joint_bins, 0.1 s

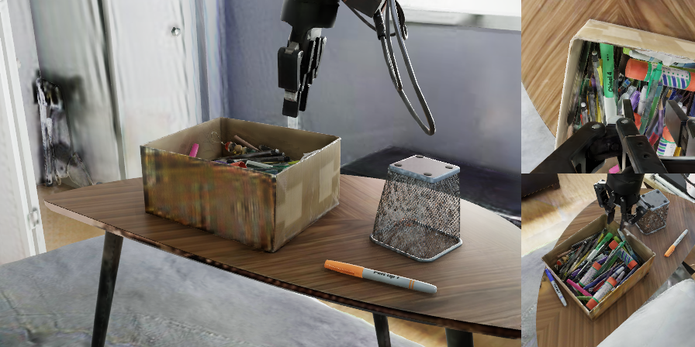R joints 3 3 1 -107 0 119 -8, 619 49 170, 14 1 -99, -23 97 -2, 33. Camera 179 780 381, 53 -78 -35, -83 -56 0

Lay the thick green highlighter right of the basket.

127 131 128 132 129 129 126 96
